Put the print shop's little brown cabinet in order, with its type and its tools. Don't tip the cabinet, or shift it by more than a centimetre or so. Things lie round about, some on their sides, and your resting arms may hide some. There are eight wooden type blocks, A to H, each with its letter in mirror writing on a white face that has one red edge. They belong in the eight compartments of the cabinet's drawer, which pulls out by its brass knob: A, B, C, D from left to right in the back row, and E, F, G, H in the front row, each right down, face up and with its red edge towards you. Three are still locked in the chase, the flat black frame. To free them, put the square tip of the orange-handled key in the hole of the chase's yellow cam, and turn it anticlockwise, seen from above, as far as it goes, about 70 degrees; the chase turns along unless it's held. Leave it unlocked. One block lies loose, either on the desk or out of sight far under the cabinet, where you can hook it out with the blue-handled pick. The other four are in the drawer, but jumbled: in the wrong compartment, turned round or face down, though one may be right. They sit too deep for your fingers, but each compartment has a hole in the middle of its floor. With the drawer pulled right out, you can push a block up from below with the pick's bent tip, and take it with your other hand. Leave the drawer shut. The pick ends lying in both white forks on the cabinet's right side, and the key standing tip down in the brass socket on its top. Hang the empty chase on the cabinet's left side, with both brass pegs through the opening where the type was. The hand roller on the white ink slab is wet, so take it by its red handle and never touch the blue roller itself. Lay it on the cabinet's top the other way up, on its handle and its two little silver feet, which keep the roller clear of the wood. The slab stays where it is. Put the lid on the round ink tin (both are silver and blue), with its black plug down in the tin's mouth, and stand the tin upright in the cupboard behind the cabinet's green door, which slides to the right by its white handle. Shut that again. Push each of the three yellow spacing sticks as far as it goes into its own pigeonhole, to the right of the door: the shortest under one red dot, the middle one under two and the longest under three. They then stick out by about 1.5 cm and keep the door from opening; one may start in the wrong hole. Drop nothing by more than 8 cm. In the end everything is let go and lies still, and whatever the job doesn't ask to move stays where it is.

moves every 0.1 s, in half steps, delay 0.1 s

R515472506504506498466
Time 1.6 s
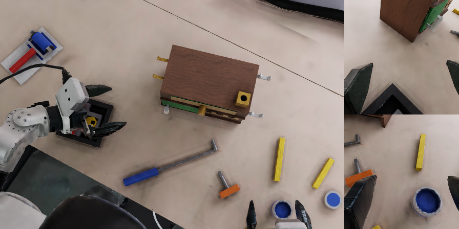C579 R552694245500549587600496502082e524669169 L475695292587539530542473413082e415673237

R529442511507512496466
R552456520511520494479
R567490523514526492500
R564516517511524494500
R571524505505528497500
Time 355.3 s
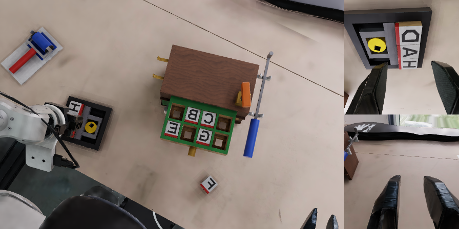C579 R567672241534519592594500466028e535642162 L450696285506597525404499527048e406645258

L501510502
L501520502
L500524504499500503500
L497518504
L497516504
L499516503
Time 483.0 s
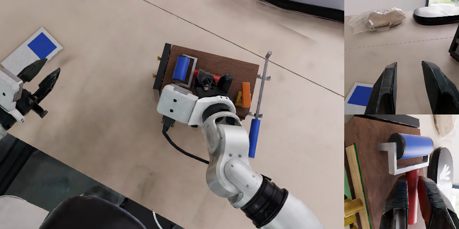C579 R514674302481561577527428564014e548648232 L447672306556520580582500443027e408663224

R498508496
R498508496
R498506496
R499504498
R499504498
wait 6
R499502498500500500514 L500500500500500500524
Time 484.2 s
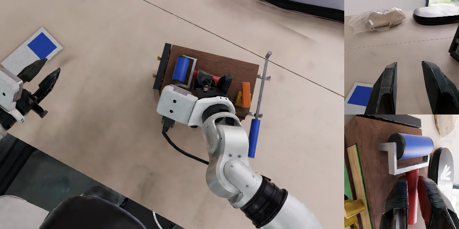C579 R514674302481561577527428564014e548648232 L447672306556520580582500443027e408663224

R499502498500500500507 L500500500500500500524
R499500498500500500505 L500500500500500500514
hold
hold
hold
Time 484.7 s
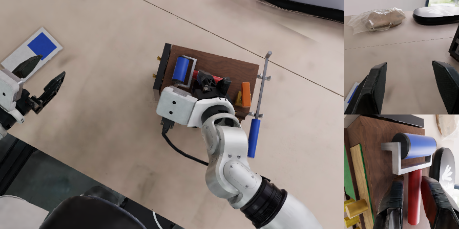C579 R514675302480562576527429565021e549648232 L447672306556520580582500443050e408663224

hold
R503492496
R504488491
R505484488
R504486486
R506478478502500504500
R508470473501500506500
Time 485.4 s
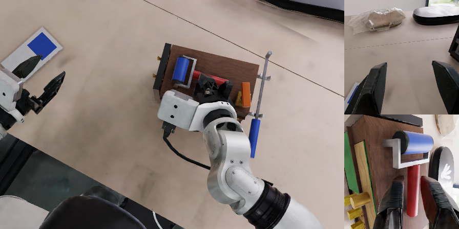C579 R515673299480562576527429565021e550647230 L447672306556520580582500443050e408663224

R510458469500504521500
R509448470499506535500
R511442474499506544500
R508438477500506546500
R509440479502506545500
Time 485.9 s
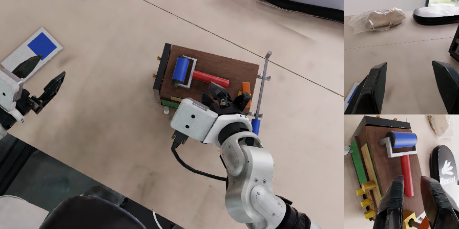C579 R517664293472558576543437564021e553647223 L447672306556520580582500443050e408663224

R511444478502508545500
R521452475502512545500
R522456474503514544500
R529460470502516542500
R531464469504518541500
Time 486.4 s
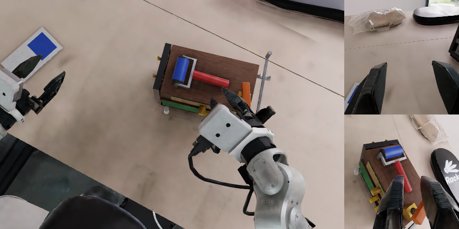C579 R521654288461546580567454559021e554652216 L447672306556520580582500443050e408663224

R537470468505520538500
R538476465505522538500
R543482463507524537500
R546486459506528536500
R551490456508530532500
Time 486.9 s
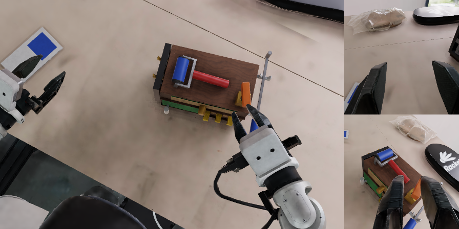C579 R530650280464533587586476545021e553659206 L447672306556520580582500443050e408663224

R552494453507532530500
R556504449507534526500
R557506446506534524500
R559516445506536519500
R557520446504534516500 Le495492503
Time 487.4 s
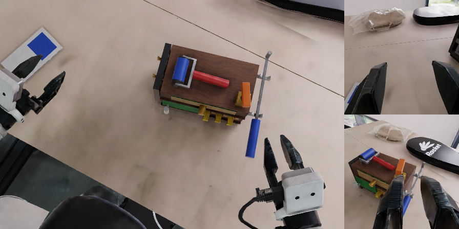C579 R543652269483522596598494519021e546667194 L447672306556520580582500443050e408662224

R540518460503526510500 Le494490501
R537520459503524505500
R540532456502526504500
R542538452502526504500
R540538453502526499500
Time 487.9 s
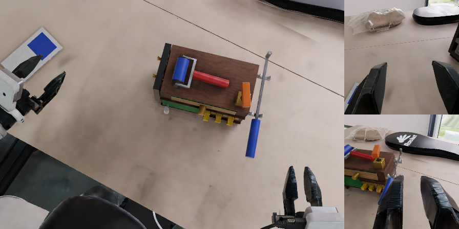C579 R555658257506520598600502494021e535672182 L447672305556520580582501442050e407661224

R539540454501526497500
R537544455498524496500
R522530470498514496500e464494467
R519528476497512499500
R514528479498510501500
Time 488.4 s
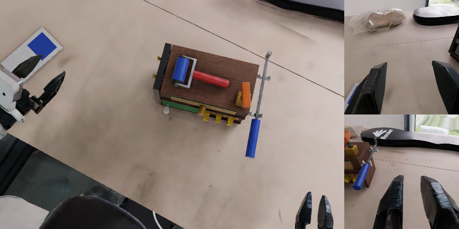C579 R562665248522519596597501478021e525674175 L447672306556520580582500443050e407661224

R515528478498512501500
R510528481498508501500
R506524485498506501500
R504522486
R502520487496504502500
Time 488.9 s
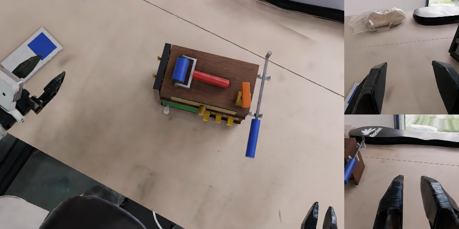C579 R566669244530518594595500469021e520674173 L447672305556520580582500443050e407661224

R500520488
R501518490496504502500e490490485
R500518491e491490484
R497514495
R493508499
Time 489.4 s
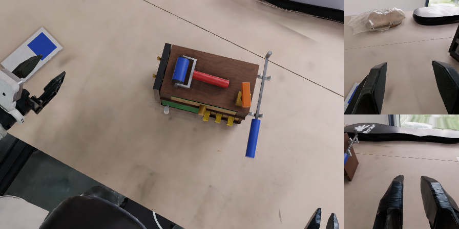C579 R568671242534519592594499466021e518674172 L447672305556520580582500443050e407661224

R493508499
R491508500
R491508500
R491508500
R494506501
R496502500
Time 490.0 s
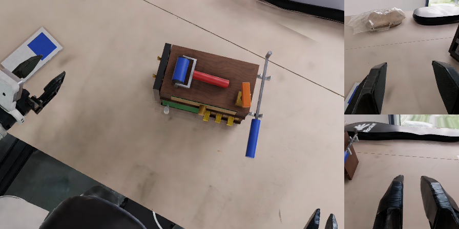C579 R567672242533520592594500466021e518673172 L447672305556520580582500443050e407661224

hold
hold
hold
hold
R474498507499502503480
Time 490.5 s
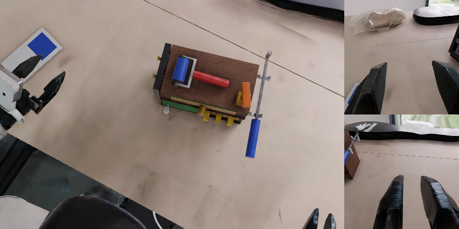C579 R567672242533520592594500467021e517673171 L447672305556520580582500443050e407661224

R451496515500502504480
R430498522499502507492
R428500523500500509500
R427504529499500510500
R429508532498498508500e524448453
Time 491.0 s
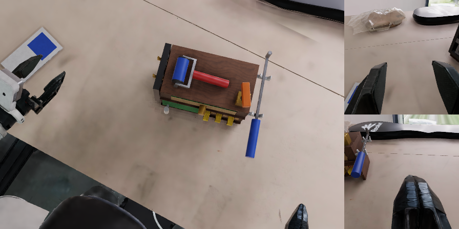C579 R557672245534522592594503465000e514673170 L447672305556520580582500443050e407661224

R428512539499496507500
R428508544504496507500
R433510544507498508500
R432514542504498507500
R436516542505498504500
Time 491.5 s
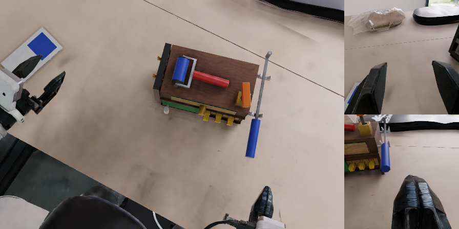C579 R543677252531527591594505466000e524664165 L447672306556520580582500443050e407661224

R436520542500496500500
R441528539499496498500
R444534540495494496500
R449540540495494496500
R449540544497494495500
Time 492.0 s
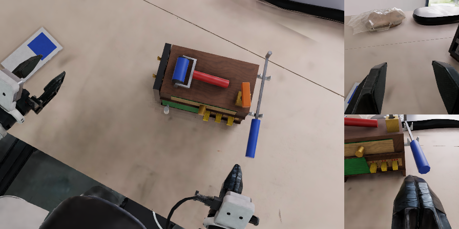C579 R531681262529526592595506469000e526672175 L447672306556520580582500443050e407661224

R452544545497494495500e493534549
R454542546499492494500e493530549
R468528529500494496500
R473522526501496497500
R474518528502496495500
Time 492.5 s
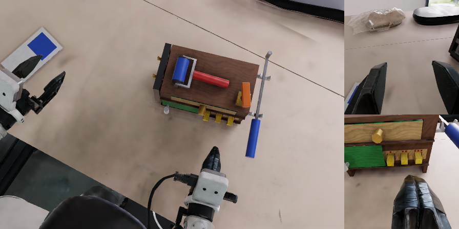C579 R523690270526527593596502473000e524679184 L447672306556520580582500443050e407661224

R473516533504496495500
R478510523503496496500
R485504522
R487500523
R488500525504496498500
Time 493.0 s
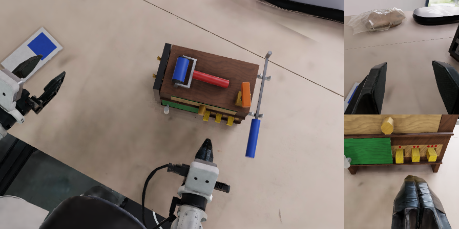C579 R520694275525527593596501474000e523681188 L447672306556520580582500443050e407661224

R489500522
R489496522505496497500
R487496523
R487496523
R489494517
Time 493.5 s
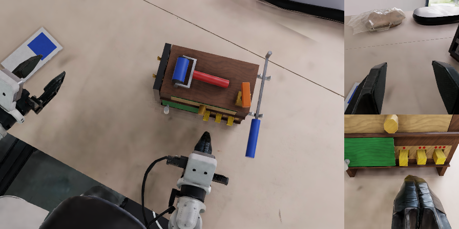C579 R520696278525527593597500474000e523682192 L447672306556520580582500443050e407661224

R490492510
R490488508
R490488508
R490488508
R490488508
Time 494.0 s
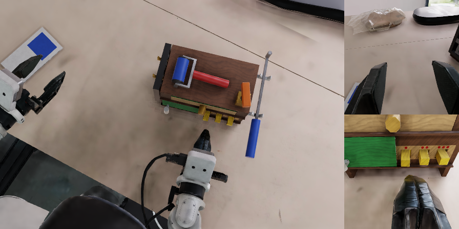C579 R519696279525527593597500474000e522683193 L447672306556520580582500443050e407661224

R494490506
R496494502
R496496502
R498496501
hold
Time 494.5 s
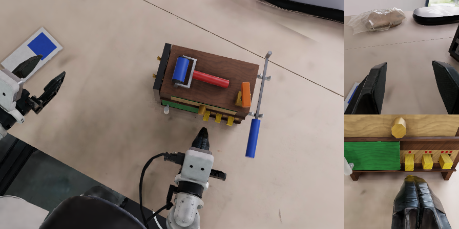C579 R518695280524525594597500475000e522683193 L447672306556520580582500443050e407661224

hold
hold
hold
R501500506
R504500511
R503502510
